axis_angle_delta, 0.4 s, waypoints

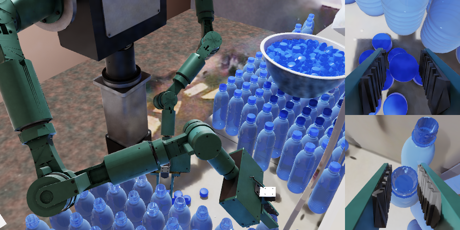R 623 -188 203, 62 22 -76, 35 -94 1, 24. L 308 -193 55, 35 -57 -74, -84 -54 1, 32. Base. Camera 697 -692 873, -46 64 -62, 81 58 0

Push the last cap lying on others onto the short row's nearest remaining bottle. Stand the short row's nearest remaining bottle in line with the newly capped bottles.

right position: -0.2 0.8 3.2; rotation: -0.89 -0.41 -0.19 0.4; gripper: 2.1
left position: 0.1 0.1 3.9; rotation: 0.67 -0.68 0.32 0.2; gripper: 2.9
base: 0.0 0.0 0.0
